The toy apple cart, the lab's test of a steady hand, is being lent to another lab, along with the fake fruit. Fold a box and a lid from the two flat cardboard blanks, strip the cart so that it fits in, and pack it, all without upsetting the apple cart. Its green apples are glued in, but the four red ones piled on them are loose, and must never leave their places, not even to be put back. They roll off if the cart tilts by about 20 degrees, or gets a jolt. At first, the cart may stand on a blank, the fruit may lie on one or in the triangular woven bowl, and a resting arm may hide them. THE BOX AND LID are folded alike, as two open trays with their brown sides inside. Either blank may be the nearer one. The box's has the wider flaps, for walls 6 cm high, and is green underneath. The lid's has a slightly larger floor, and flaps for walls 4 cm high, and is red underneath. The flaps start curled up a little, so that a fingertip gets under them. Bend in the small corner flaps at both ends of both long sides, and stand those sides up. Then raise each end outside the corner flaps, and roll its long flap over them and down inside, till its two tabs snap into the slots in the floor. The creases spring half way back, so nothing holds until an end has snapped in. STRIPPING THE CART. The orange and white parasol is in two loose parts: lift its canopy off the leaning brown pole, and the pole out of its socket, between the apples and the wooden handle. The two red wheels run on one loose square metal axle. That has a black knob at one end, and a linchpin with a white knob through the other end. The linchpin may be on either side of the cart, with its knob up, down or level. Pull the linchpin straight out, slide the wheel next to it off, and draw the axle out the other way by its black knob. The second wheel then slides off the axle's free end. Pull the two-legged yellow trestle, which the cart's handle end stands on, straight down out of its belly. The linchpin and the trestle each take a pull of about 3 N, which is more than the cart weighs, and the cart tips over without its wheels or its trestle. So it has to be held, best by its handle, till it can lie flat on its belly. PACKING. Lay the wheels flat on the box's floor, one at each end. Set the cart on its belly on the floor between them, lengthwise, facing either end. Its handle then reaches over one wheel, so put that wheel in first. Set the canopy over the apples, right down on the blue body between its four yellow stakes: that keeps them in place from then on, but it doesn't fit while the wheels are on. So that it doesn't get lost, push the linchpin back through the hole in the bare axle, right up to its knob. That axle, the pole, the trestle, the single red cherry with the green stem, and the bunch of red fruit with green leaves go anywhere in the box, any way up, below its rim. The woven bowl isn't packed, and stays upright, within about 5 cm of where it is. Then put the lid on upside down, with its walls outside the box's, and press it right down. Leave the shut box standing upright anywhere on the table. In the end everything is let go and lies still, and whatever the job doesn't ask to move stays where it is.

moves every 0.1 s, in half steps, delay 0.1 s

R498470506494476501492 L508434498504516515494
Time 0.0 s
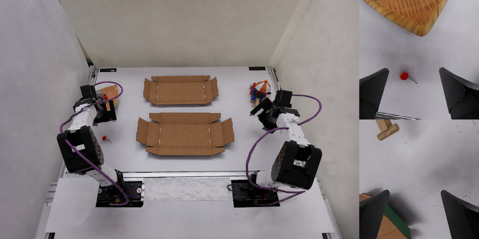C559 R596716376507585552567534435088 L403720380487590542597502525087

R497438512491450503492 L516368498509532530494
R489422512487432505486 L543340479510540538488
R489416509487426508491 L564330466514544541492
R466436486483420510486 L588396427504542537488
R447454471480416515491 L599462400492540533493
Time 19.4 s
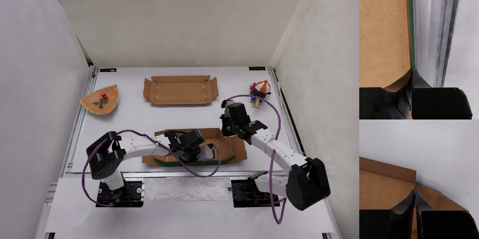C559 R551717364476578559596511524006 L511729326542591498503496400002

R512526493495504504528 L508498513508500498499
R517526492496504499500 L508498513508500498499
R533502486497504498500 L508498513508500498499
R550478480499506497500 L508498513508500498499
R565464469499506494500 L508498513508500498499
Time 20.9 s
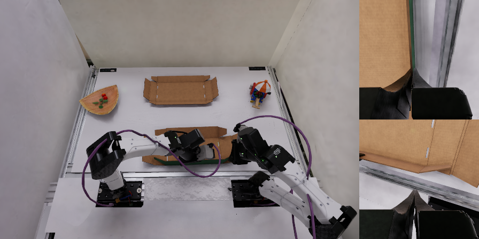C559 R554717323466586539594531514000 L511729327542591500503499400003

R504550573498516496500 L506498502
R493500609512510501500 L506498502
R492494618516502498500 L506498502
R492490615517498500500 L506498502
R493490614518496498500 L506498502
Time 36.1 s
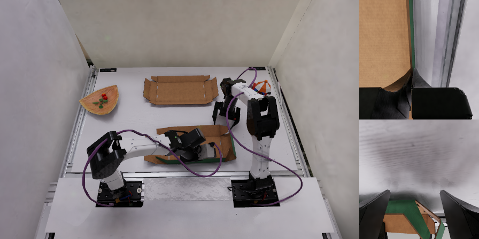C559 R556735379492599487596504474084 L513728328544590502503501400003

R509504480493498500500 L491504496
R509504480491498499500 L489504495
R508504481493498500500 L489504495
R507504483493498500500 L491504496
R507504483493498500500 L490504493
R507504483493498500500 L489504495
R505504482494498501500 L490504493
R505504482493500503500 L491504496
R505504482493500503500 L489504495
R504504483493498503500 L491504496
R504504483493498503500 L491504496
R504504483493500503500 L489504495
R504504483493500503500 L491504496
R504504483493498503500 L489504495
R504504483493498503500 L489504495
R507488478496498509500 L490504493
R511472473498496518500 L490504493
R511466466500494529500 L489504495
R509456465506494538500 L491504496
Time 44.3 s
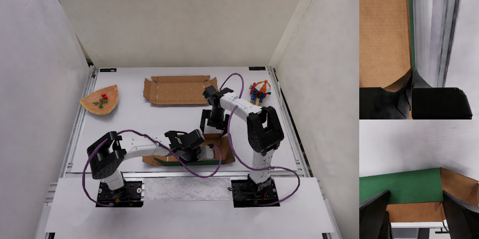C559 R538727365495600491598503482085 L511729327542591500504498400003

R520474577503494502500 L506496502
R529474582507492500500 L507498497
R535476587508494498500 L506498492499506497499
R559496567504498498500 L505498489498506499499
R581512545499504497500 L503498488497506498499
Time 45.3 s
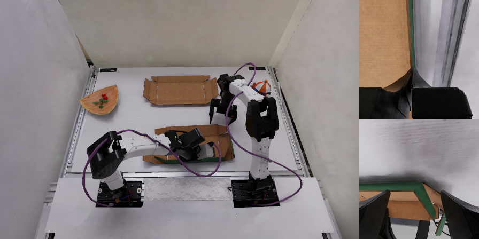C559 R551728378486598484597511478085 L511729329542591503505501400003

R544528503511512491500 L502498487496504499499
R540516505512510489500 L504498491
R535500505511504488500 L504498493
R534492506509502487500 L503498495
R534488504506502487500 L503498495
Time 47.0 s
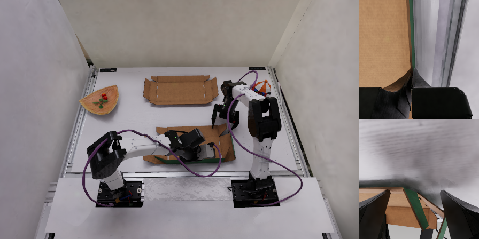C559 R553735375484597483596511473085 L512729328543590502503501400003

R536508508504500481500 L497500493
R536508508504500481500 L496500495
R537506510504500481500 L497500493
R537506510504500481500 L496500495
R537506510504500481500 L497500493
R537506510504500481500 L497500493
R537506510504500481500 L497500493
R532506510504498483500 L497500493
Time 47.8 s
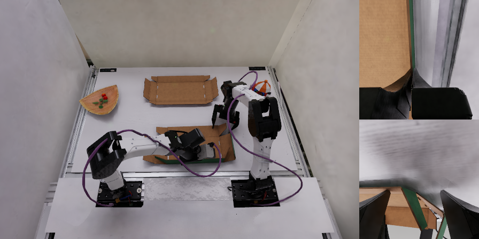C559 R554735374486597483596509473085 L512729328543590502503501400003

R526504508503498485500 L496500495
R520502509503498488500 L497500493
R518500510504500491500 L496500495
R515500510504500493500 L497500493
R515500510504500493500 L496500495
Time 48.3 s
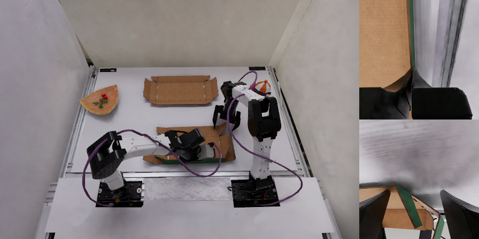C559 R555736374489598482596506474085 L512729328543590502503501400003

R513500509504500493500 L497500493
R512500511504500493500 L497500493
R513500509504500493500 L497500493
R513500509504500493500 L496500495
R513500509504500493500 L496500495
R513500509504500493500 L496500495
R513500509504500493500 L497500493
R512500511503500495500 L497500493
R509498508 L497500493
R506498509 L496500495
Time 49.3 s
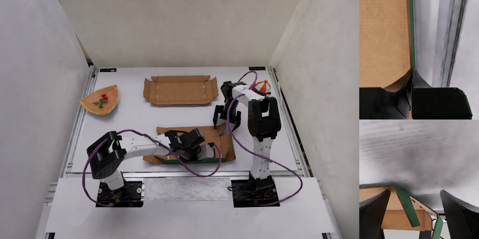C559 R556736374492598483597503474085 L512729328543590502503501400003

R504498508 L496500495
R504498508 L496500495
R504498508 L497500493
R504498508 L497500493
R504498508 L496500495
R504498508 L496500495
R504498508 L498500496
R504498508 L496500495
R502498508 L496500495
R502498508 L496500495
R500498507 L497500493
R498498506 L497500493
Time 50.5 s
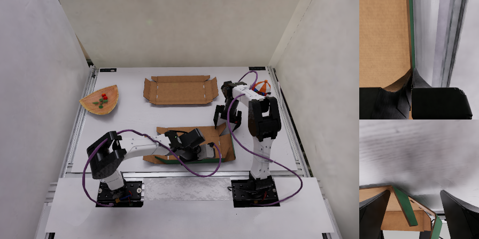C559 R557736374493598483596503474085 L512729328543590502503501400003

R498498506 L496500495
R498490525503498507500 L498500496
R497486539503498509500 L498500496
R496484541502498511500 L496500495
R497488529495498511500 L496500495
R496490517489498509500 L498500496
R493494510487498508500 L497500493
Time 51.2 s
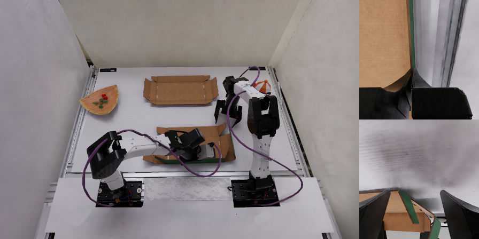C559 R558735383491599486596505474085 L512729328543590502503501400003

R496500502488498504500 L496500495
R498502492489498502500 L496500495
R497500491491498503500 L498500496
R497498491493498503500 L496500495
R496496495495498504500 L497500493
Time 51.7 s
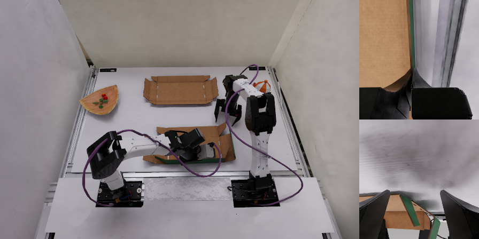C559 R559736384491598481597504474085 L512729328543590502503501400003

R496494495 L496500495
R493494496 L496500495
R495498489494500501500 L498500496
R494502484493500500500 L497500493
R495506479491500499500 L497500493
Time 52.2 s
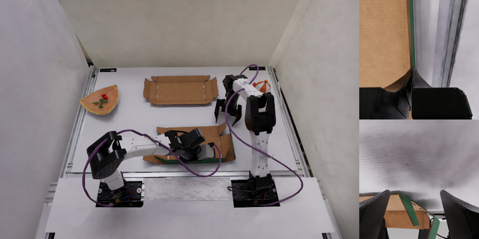C559 R559736384491598481597504474085 L512729328543590502503501400003

R492506480491500499500 L496500495
R494506481493500500500 L498500496
R494504481493500500500 L498500496
R494504481493500500500 L496500495
R494504481493500500500 L498500496
R494504481493500500500 L498500496
R494504481493500500500 L497500493
R494504481493500500500 L497500493
R494504481493500500500 L496500495
R492502483493500500500 L498500496
R493500488 L498500496
R495500494 L496500495
R495500497 L496500495
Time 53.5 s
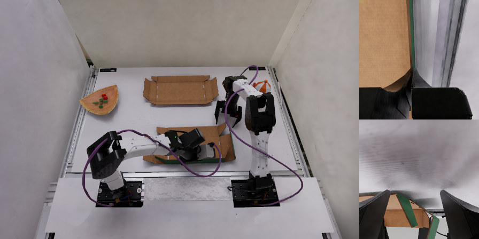C559 R559736382492597477597502474085 L512729328543590502503501400003

R496500499 L496500495
R497500498 L497500493
R496502499 L496500495
R496502499 L498500496
R496502499 L498500496
R496502499 L498500496
R496502499 L497500493
R496502499 L498500496
R496500499 L498500496
R496500499 L498500496
L499500494
L497500493
R497500493 L498500496
R498502489497500501500 L498500496
R500502483496500499500 L498500496
R497498486 L498500496
R493486488504500501500 L498500496
R490474493513500502500 L498500496
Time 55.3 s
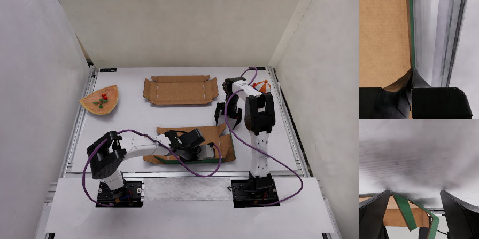C559 R559738379492596473596500473085 L512729328542591501503500400003

R492468497516500508500
R492464502518498517500
R494458505520496523500 L501498506
R493454503523496530500 L500498507
R496454502522494532500 L502498508
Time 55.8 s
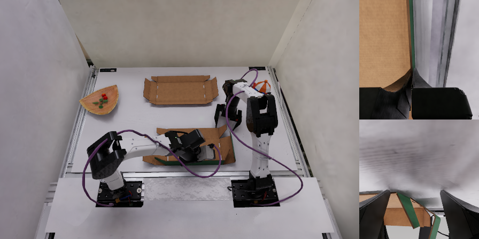C559 R558736376487596476596506474085 L512729326542591499502498400003

R502456508526496530500 L502498508
R503460517527496528500 L502498508
R502464516527496528500 L502498508
R501466513526496525500 L502498508
R499466512526496525500 L502498508
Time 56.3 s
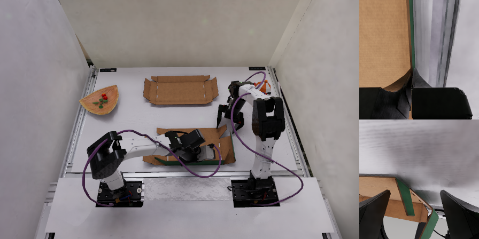C559 R558733373476595480595519474085 L512729326542591499502498400003

R502466508528496524500 L500498507
R500466510528496524500 L501498506
R502470516526498518500 L502498504
R500472522524498514500
R499476526522498510500
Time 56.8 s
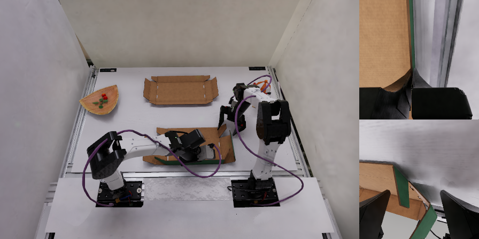C559 R558731370467593484593529476085 L512729327542591500502499400003

R500478524519498508500
R504484519515498506500
R504488515511500505500
R505494511508500503500
R504498508504500501500
R505502506503500499500
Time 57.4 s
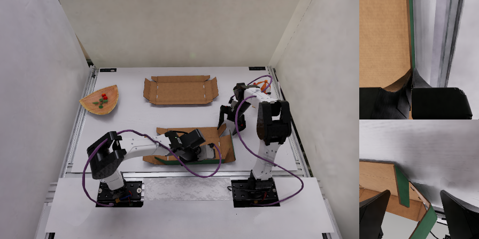C559 R558731370466593485593530476085 L512729327542591501503500400003

R505504506
R505504506
R505504506
R505504506
R505504506
R505504506
R504502508
R504500508
R503500509
R503500509
R503500509
R503500509
R503500509
R504500508
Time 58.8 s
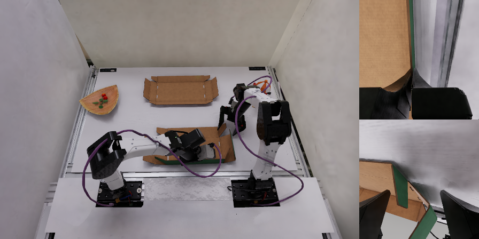C559 R558732369467593484593529476085 L512729327542591501503500400003

R504500508
R504500505
R505500503
R505498503
R505498503
R503498502
R503498502
R503498502
R503498502
R505498503
R503498502
R503498502
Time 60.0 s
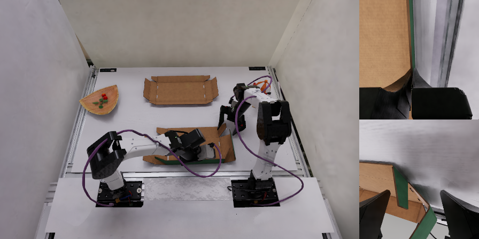C559 R558732370466593485593530476085 L512729327542591501503500400003

hold
hold
R493490514499484502474
R484480528497468505474
R473476532491456506460
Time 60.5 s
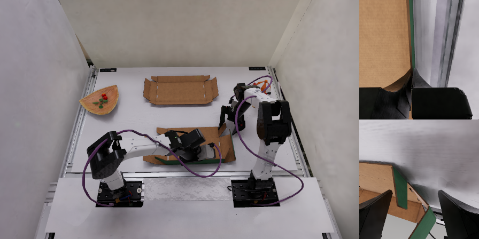C559 R558732371467593485593530478069 L512729327542591501503500400003

R464472524487450505473
R462472499479448505480
R464472485474446502500
R476474479478464497482
R485476475482482490482
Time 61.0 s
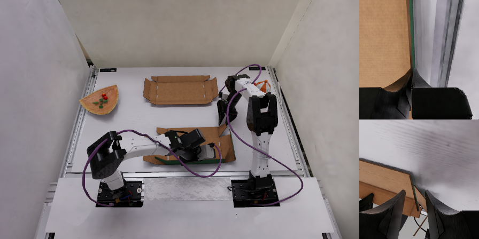C559 R554730379470591472595532501032 L512729327542591501503500400003

R492478473486494485470
R490478479491498484482
R489480488493500486490
R490482490494500484500 L496502502
R487470487511500483500 L496502499
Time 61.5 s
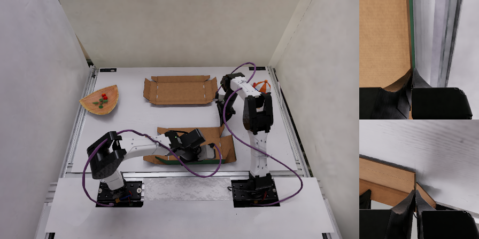C559 R553729377477591467596526504002 L512728327543590500502500400003

R487458484528502483500 L496502499
R487452477542504480498 L496502499
R485444480555506479498 L498502506
R482448483557506481498 L496502509506496502499
R482460483554508481498 L496502509506496502499
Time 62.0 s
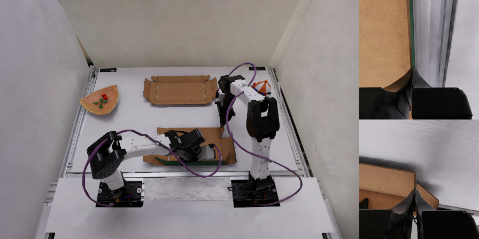C559 R552724374487598488599514506002 L512729326543590498501497400003

R482472483550510483498 L496502509506498502499
R481478482547512484498 L496502509506498502499
R484478482548510489498 L498502511506496502499
R485478483549508495498 L498500513509496501499
R488478482550506500498 L500500514509496501499
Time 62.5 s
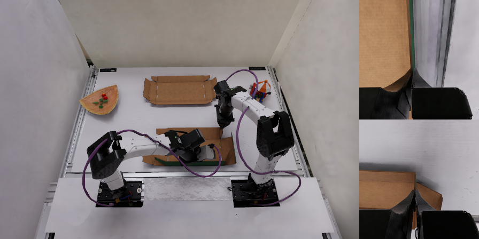C559 R551722369497599517600503503002 L512729325542590496501496400003

R487478484551504503498 L502500516510496500499
R485482483551502503498 L500500517510496500499
R485484483550502505498 L500500517510496500499
R485486483550502505498 L500500517510496500499
R484486484550502505498 L500500517512496501499
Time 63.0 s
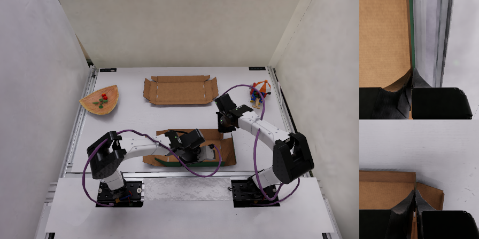C559 R551721364497590544600502503002 L512729324543590495500494400003

R483486493537502506498 L499500519512496501499
R484488502524502504498 L499500519512496501499
R486490507511500505520 L499500519512496501499
R489492509507498504520 L499500519512496501499
R490492508507498504518 L500500517512496501499
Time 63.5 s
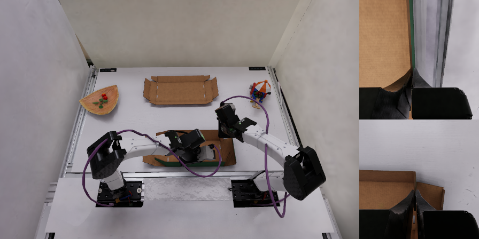C559 R551721362497583555600501503011 L512729325543590496501495400003

R493492507507496504500 L498500513509496501499
R487466494508498506500 L499500509506498502499
R484438484508500506500 L499500509
R486418471510500507500 L498500506
R486406467510502507500 L498500506
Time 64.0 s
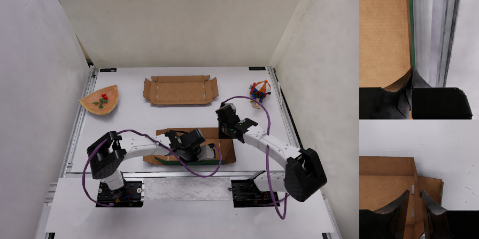C559 R551718359497584554600501504021 L512729326543590499502498400003

R489424498503502507500 L498500506
R498452525493502503500 L498500506
R502472550478506504500 L498500506
R506482559465510505500 L499500504
R504480561460510509500
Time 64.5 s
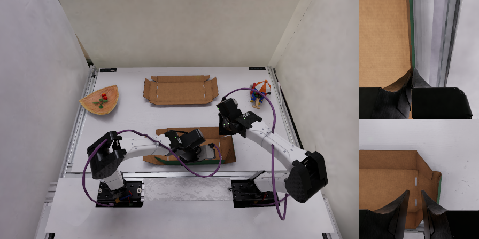C559 R551711361497587550600503501021 L512729327542591500502499400003

R502480557458510512500
R506486548455508513511
R511494541453510512511
R514500536453510512525
R515502532451510512518
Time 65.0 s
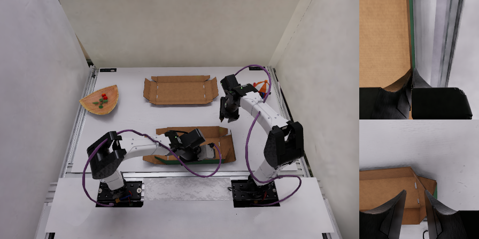C559 R555711376497597522599506488036 L512729327542591501502500400003

R515510527451510512529
R515516525451512512518
R508526510453510512529
R502526497459510511518
R497520491467508509512
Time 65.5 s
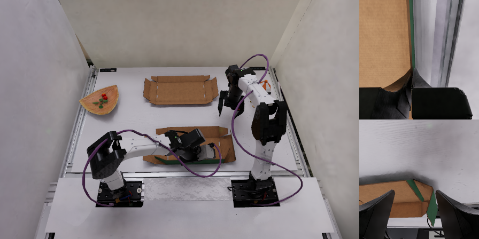C559 R559718384493600495597506477081 L512729327542591501502500400003

R493510488480504508500
R493504493489502505500
R495502494
R495506494
R495512494
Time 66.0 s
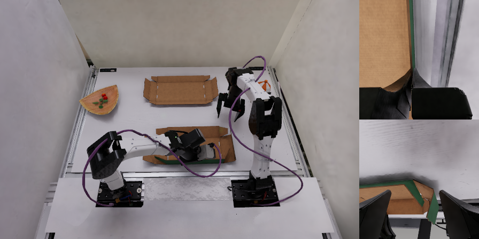C559 R559721383491599487597506475082 L512729327542591501502500400003

R495510494
R495508497
R494502498
R494502498
R496502492497500498500
R499502487495500494500
R499502487495500494500
R496502488
R496502488
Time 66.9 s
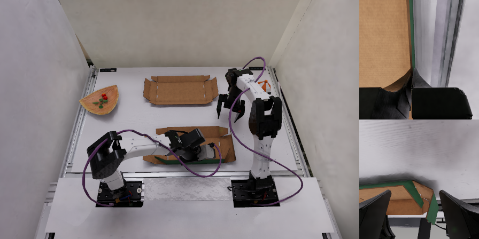C559 R559722382491599486597505475082 L512729327542591501502500400003

R495502489
R495502489
R495500489
R495502489
R495502489
R495500489
R495502489
R495502489
R495500489
R495502489
R495518494498500499500
R492536497501502498500
R492550497
R491552499
R489550502
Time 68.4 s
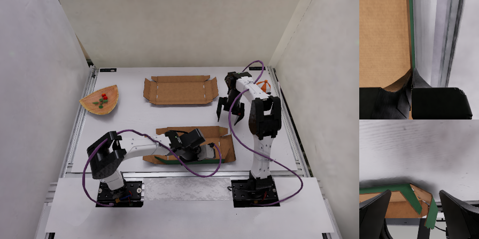C559 R560728380492598484597504475082 L512729327542591501502500400003

R487552498
R487544498
R487536498
R488520504
R488510504
